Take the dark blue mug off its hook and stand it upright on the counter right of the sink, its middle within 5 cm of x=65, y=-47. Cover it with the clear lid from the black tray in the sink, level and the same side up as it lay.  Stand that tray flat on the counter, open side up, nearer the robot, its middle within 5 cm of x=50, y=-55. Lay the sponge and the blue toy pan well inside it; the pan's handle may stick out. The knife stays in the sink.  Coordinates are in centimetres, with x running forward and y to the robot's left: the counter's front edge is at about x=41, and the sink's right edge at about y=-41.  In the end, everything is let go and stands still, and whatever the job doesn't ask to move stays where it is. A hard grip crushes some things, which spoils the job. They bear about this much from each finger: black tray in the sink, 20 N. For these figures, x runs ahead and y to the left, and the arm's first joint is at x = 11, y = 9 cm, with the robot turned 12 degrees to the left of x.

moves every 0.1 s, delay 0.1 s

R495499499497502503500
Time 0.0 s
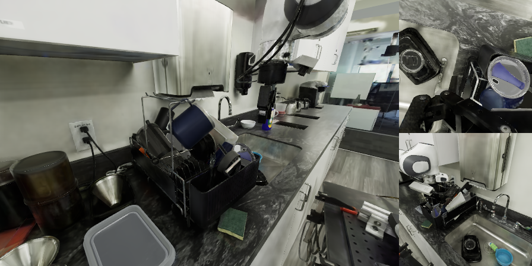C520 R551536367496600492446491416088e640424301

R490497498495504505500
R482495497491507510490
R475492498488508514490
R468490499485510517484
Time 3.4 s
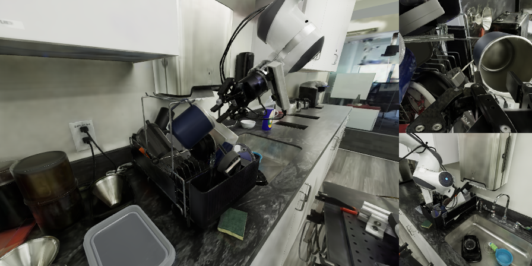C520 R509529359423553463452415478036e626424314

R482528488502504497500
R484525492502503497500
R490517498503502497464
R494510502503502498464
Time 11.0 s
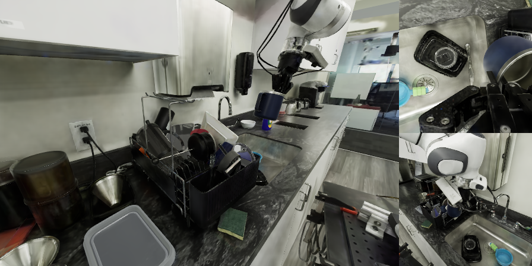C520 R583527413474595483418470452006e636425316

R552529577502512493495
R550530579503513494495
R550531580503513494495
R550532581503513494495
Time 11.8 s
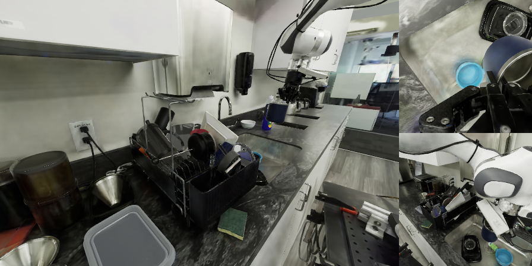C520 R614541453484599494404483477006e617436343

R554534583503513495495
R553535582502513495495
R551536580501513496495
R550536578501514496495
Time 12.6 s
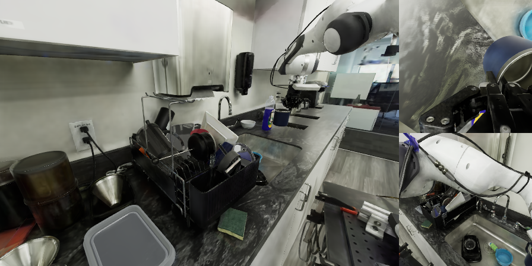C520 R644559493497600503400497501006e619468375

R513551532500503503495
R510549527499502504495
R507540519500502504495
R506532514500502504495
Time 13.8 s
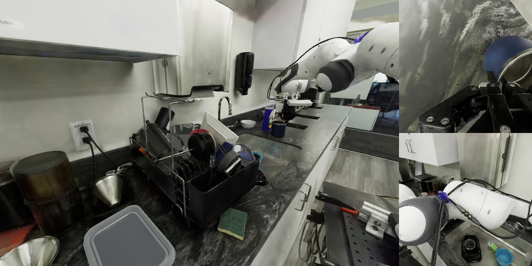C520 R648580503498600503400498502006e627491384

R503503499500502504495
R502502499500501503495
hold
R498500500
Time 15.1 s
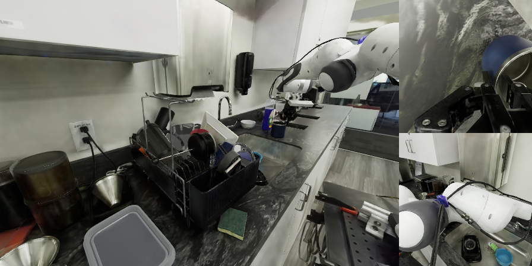C520 R648581503494600503400494504026e629492384

R501501498
R501501498
R501501498
R501501498
R501501498
R501501498
hold
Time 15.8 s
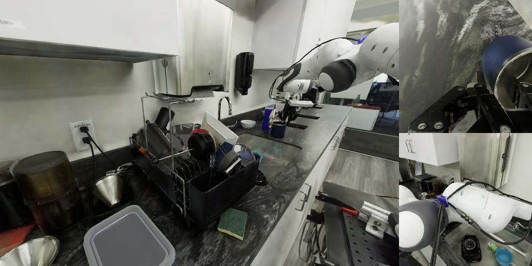C520 R648581503494600503400494504030e629492384

hold
R500489500
R499479501
R498461500
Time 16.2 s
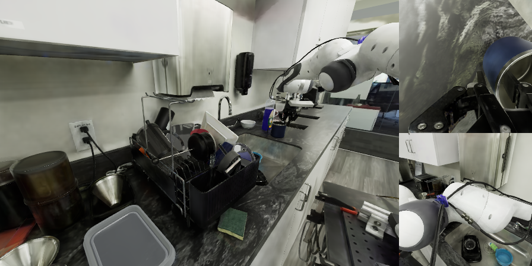C520 R648579503494600504400494504030e629489384

R498448498
R485447481
R485461478
R473467462497500499500
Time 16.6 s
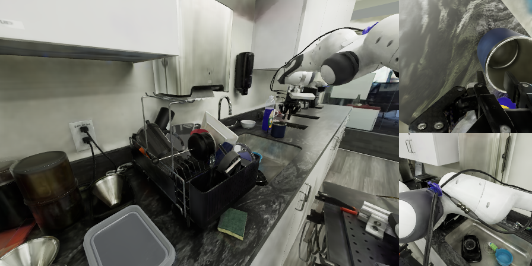C520 R646566503493600505400493504030e626482382

R460480444497500498492
R449488430498501498492
R441498418498503499495
R439508406497506501500
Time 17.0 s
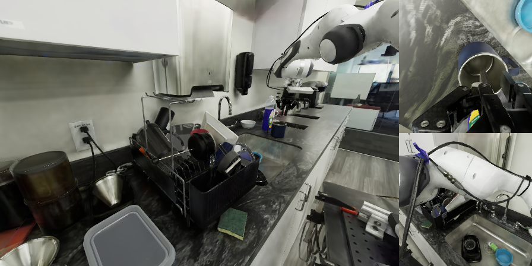C520 R632558493494600506400494502022e615466373

R444524397495510502500
R450535395495513502500
R451535401496514502500
R448527412499515501500
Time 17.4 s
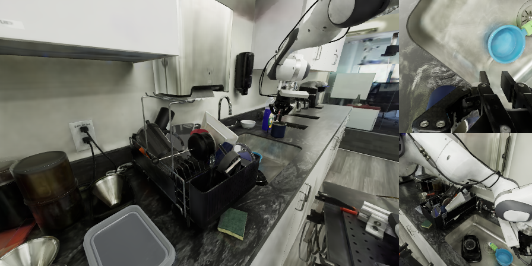C520 R613567466492600502401492512023e605450358

R445519420500515502500
R443514425501515502500
R444516430502515503500
R444518435502515504500
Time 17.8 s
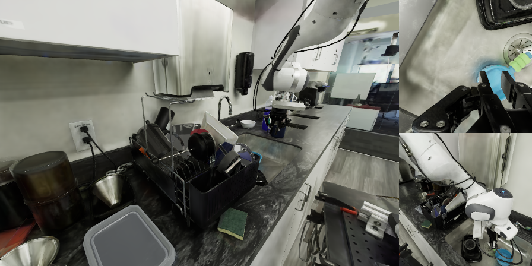C520 R596576442491600501403492525023e601442346

R449528444502513504500
R454535452503511503500
R462546466503509502500
R468554477503507501500
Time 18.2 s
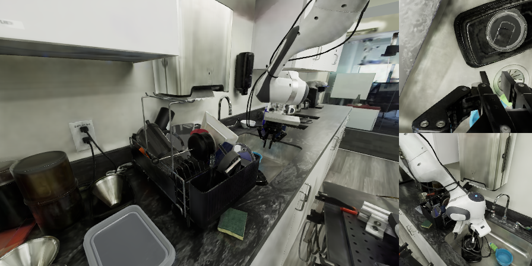C520 R581588422488599501407488534023e597441341

R475559489503505500500
R480562497502502499500
R485553505
R486543512
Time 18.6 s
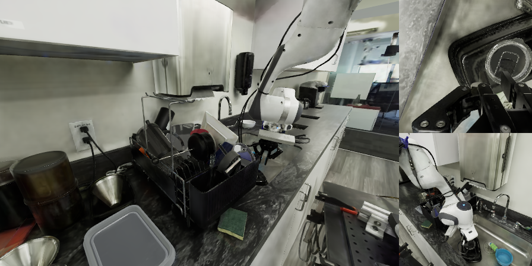C520 R576604412489599501408489537023e591447344

R487526519503501501500
R488514522503501502500
R489506522503501503500
R489502521503501503500
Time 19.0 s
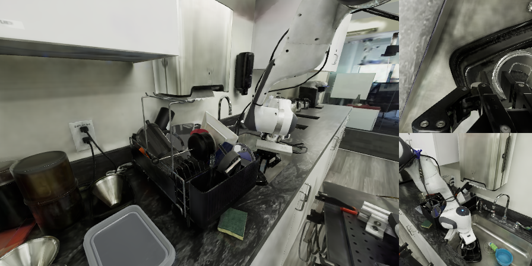C520 R575611411490600502408490537023e588452348

R490501520503501502500
R490501519502501502500
R492502516
R495503510
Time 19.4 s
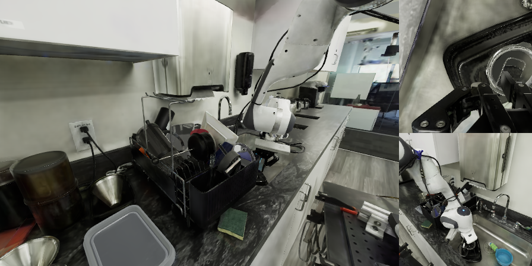C520 R573610415488599504408488537023e588453349

R498503505
R499502501
hold
R500499498
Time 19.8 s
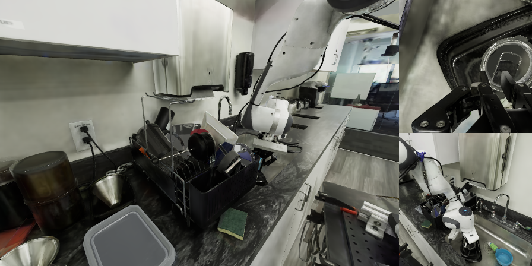C520 R573611417488599504408487538023e588454350

R500498498
R500498498
R500498498
R500498498
R501498498
R501498498
R500498498
R502507497
R503513497
R504519497499500501500
R505520498
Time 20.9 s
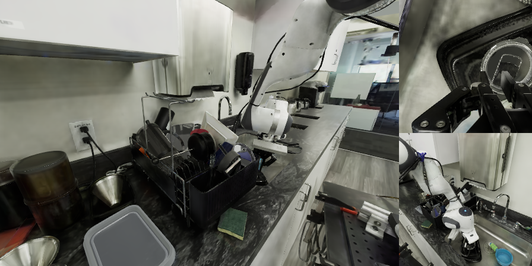C520 R573613415488599502408488538023e588455351

R505520502
R503518505
R500517506
R499516507
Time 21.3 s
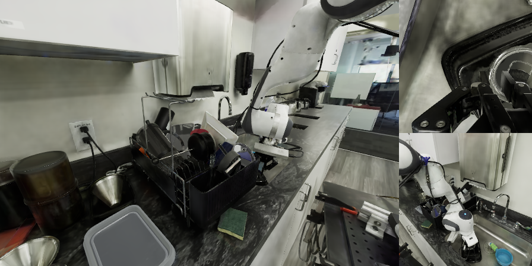C520 R574616414488599502408488538023e588457353

R499514507
R499514507
R499514506
R500512506
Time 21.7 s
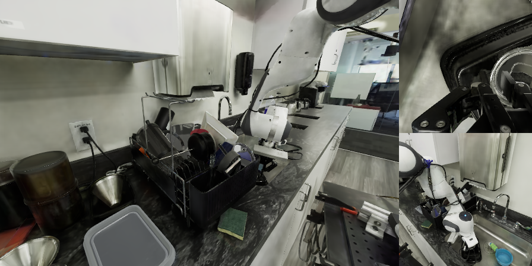C520 R573619415488599502408488538023e588459355

R500510506
R501508506
R500506506
R500506506
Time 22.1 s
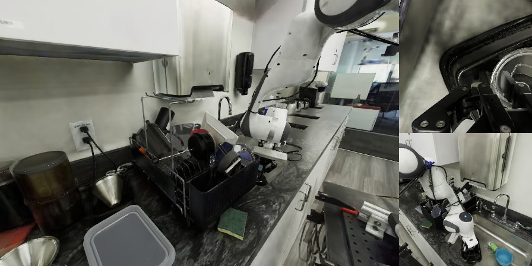C520 R573620415488599502408488538023e588460356

R500506506
R501506505
R501505503
R501503502
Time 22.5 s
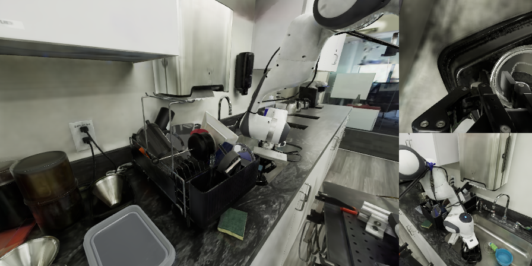C520 R574621416487599503408487538023e588461357

hold
hold
R499498499
R499498499
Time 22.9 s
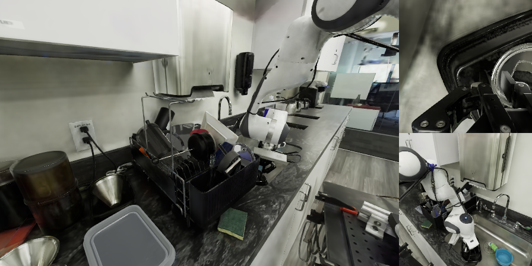C520 R573622416487599503408487537023e588461357

R500499499
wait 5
R500498499499500500478
R500498499499500500478
R500498499499500500481
R500499499499500500491
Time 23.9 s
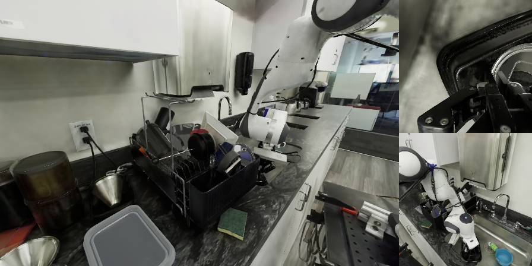C520 R573622416487599503408487537008e588461357

R500499499499500500493
R500499499499500500493
R500499499499500500493
hold
hold
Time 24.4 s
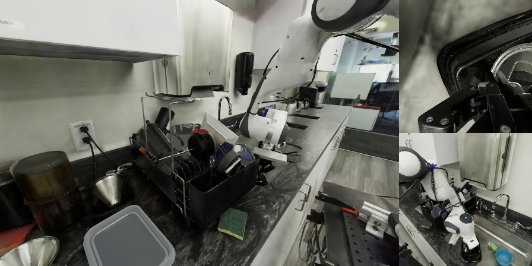C520 R574622416487599503408487537008e587461357

hold
hold
R499486499
R500474499
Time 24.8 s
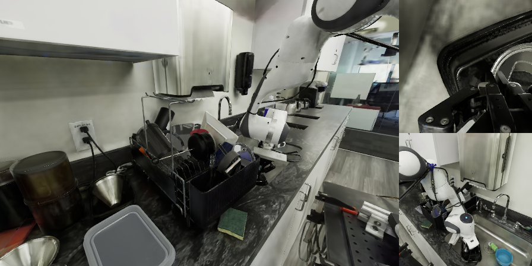C520 R573621416487599502408487537008e587460356

R500462499
R501455496
R501465494
R502478492
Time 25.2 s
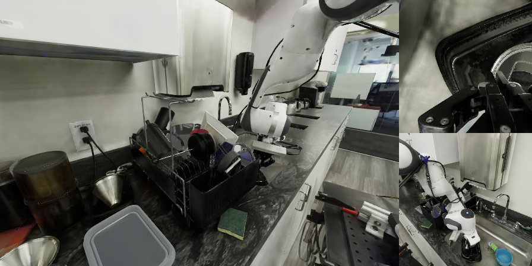C520 R573611418487599503408487537008e588455352

R503490492
R505498493
R504501495
R503500497
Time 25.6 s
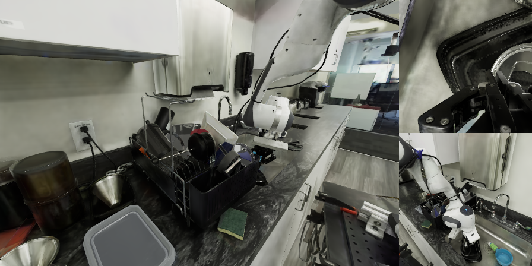C520 R573609416487599502408487538008e589452350

R502499499
hold
hold
hold
hold
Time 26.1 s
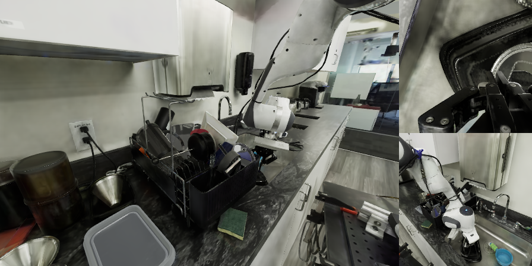C520 R573609416487599502408487538008e590452350

hold
hold
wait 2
R504493504
R506485507
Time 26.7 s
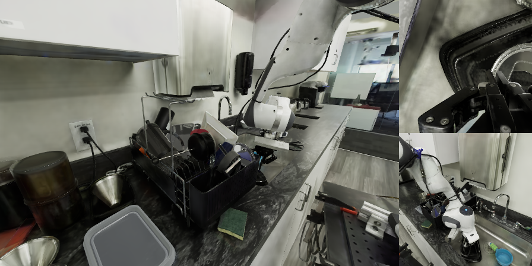C520 R574608417487599502408487537008e590451349

R512469514
R515456517
R520441522
R524432525
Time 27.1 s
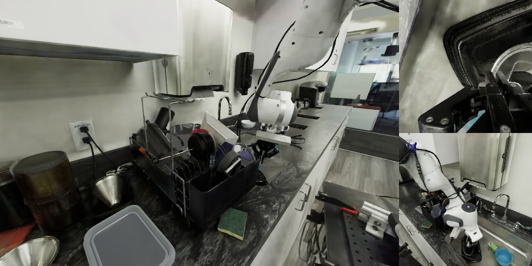C520 R579599423489599504408488537008e594447346

R531431532498499501493
R536435537498498500493
R541446547498496499493
R544455557498494498493
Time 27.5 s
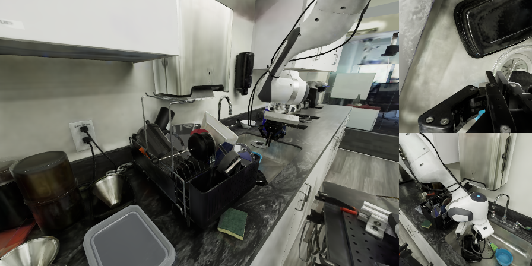C520 R592577435490599503407489535008e603439343

R547466566498492497493
R550474573498490496493
R553480577498489495493
R554485580498488494493
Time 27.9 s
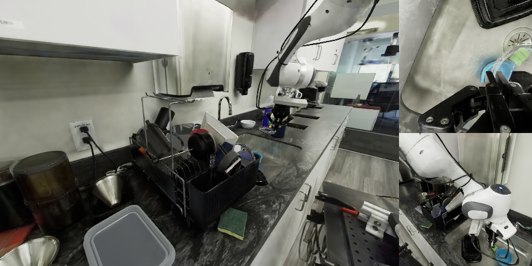C520 R609566453492600502405492530008e608441348

R553488582498487493493
R552489583498487493493
R550491582497487494493
R548494581497487494493
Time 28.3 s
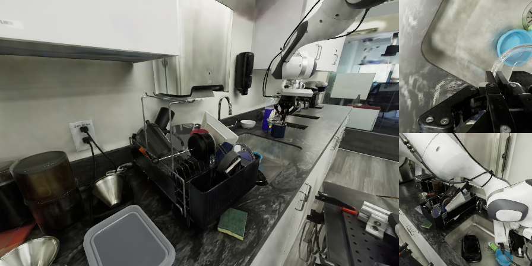C520 R625559470497600502403497524008e611449359

R545502577497488495493
R542510573497489496493
R536520566497491498493
R532528561497492499493
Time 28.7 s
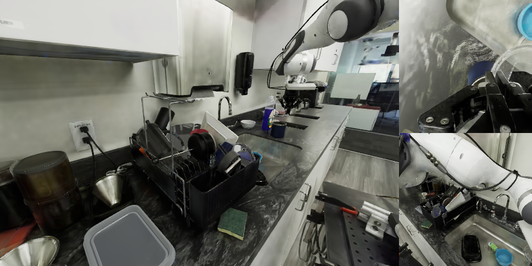C520 R643556490502600501402502518008e619465373

R522530550498493500493
R514530542498494501493
R502525529499494502493
R493519520499495502493
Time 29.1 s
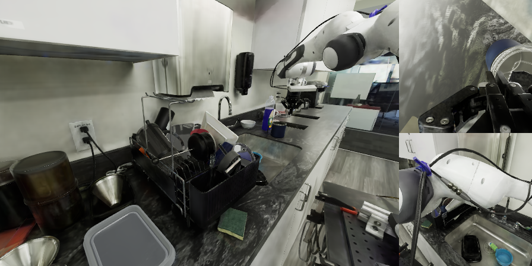C520 R651561499504600499401504516008e626477380

R488515513499495503493
R485511508499496503493
R485511506499497504493
R487511504499497504493
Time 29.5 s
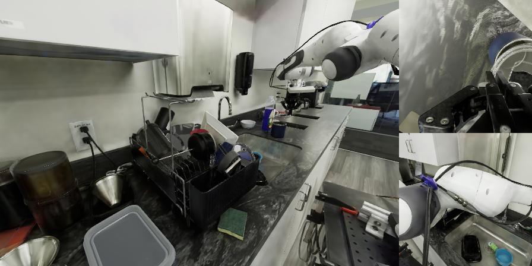C520 R650562501505600499401505514008e629484383

R489510505500498503493
R492504507501498502493
R493497507502498501493
R495492506
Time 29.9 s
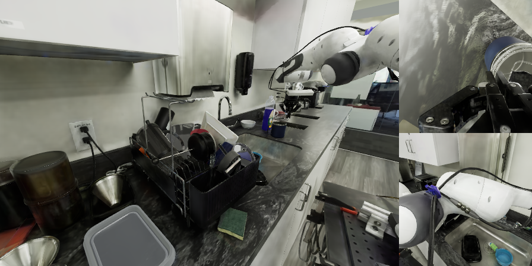C520 R649566501502600498401502514008e629487384

R497492503
R499494501
R500498499
R501499498
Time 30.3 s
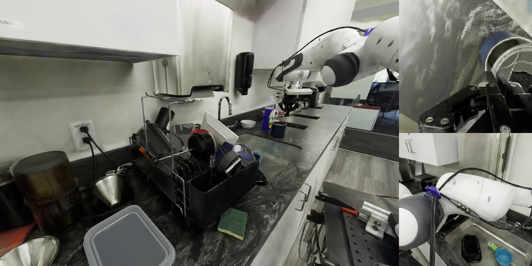C520 R647564503502600500401502513008e630488384

R501500497
R501500497
R500500498
R500500498
R500500498
R500500498
R500500498
R500499498
R500499498
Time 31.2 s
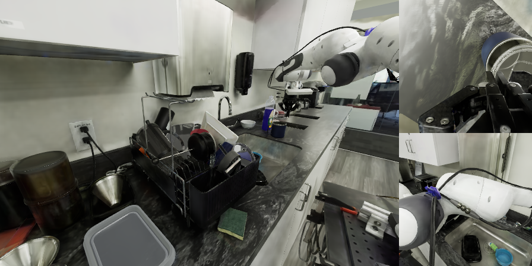C520 R648565502502600499401502513007e630487384

hold
hold
R498500500
R498500501
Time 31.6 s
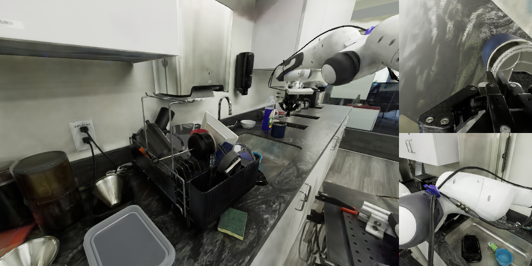C520 R648564502502600499401502513007e629487383

hold
R501501502
R502501502
R502501502
R502508502501500501493
R502515502
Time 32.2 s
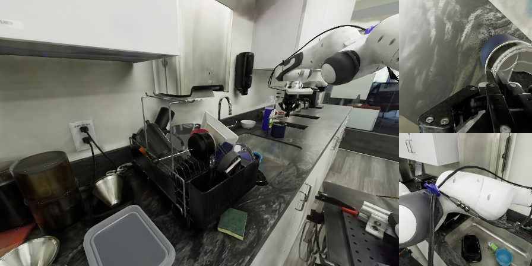C520 R647564502502600499401502513007e629486383

R501519502
R500520502
R499518503
R499516504
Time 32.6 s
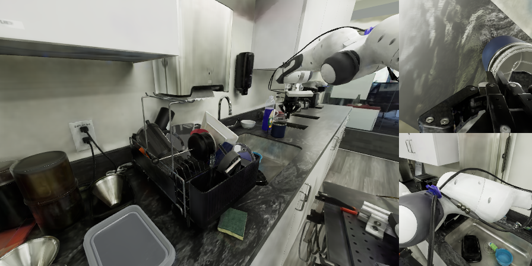C520 R648569501501600499401501513007e629487383

R499513505
R499512505
R499512505
R499513505
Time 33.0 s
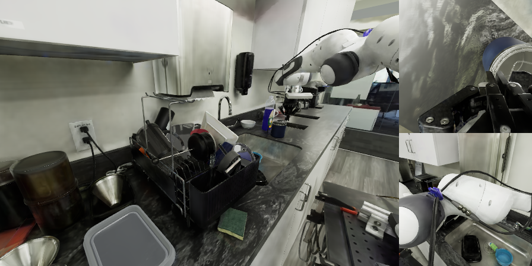C520 R648571501501600498401501513007e629488384

R499513505
R500511505
R500509505
R500509505
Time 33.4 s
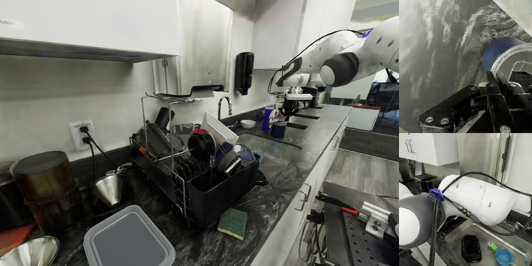C520 R648572501501600499401501513007e629488384

R500509505
R500509505
R500509504
R500508504
R500507503
R500501502
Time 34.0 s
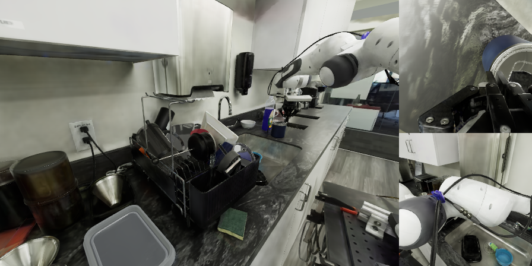C520 R648575502501600499401501512008e629489384

R501496502
R500496501
R500496500
R500496500
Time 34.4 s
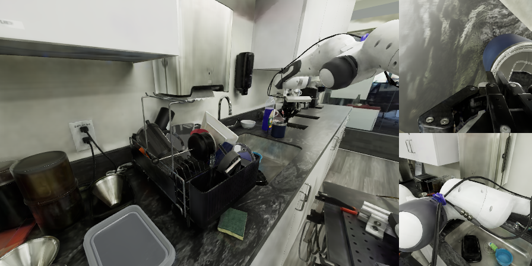C520 R648575502501600500401501512008e629490384

R500496499
R500496499
R500497498
R499498498
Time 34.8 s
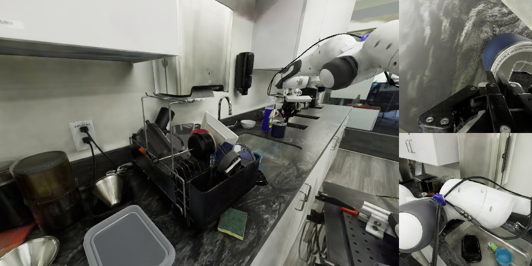C520 R648574503501600500401501512008e629490384

R499499498
R499500498
hold
hold
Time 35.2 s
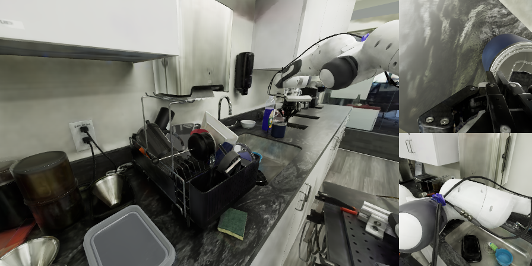C520 R648574502500600500401501512008e629490384

hold
R500500499500500500515
R500500499500500500515
R500500499500500500515
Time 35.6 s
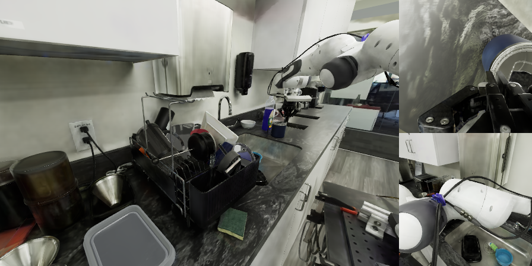C520 R648574502500600500401501512017e629490384

R500500499500500500505
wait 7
R500491499
R500481500
R497468497500501501500
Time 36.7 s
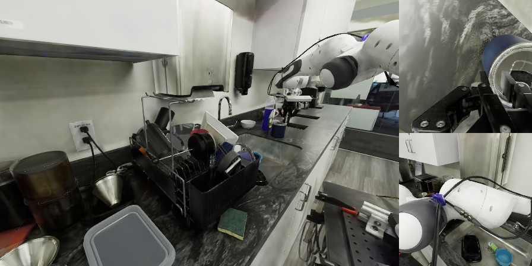C520 R648573503500600500401500512023e629489384

R495458493500503501500
R485465481500507501509
R476475470499511501509
R466490460499515502517
